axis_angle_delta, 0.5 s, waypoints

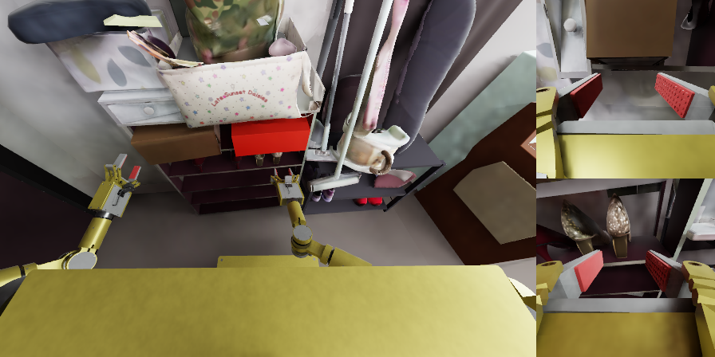R 563 -71 -96, 94 11 -31, 9 -99 -9, 60. L 500 513 62, 99 -7 10, 10 2 -99, 73. Base. Camera 63 -2 596, 55 0 -83, -1 -100 0

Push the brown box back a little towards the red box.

right position: 0.9 0.5 -0.6; rotation: -0.97 0.23 0.01 2.0; gripper: 6.2
left position: 0.7 0.2 0.0; rotation: -0.06 0.95 -0.31 0.1; gripper: 7.2
base: 0.0 0.0 0.0
